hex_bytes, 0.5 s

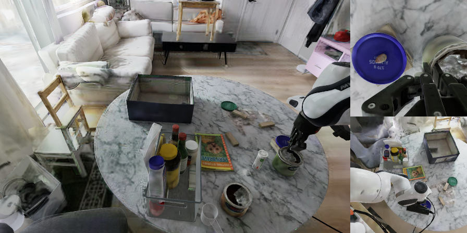R 467 526 475, 0 100 0, -39 0 -92, 11. Camera 597, 3 63 78, 100 -5 0

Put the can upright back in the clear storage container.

80380335B8008017F9FFF
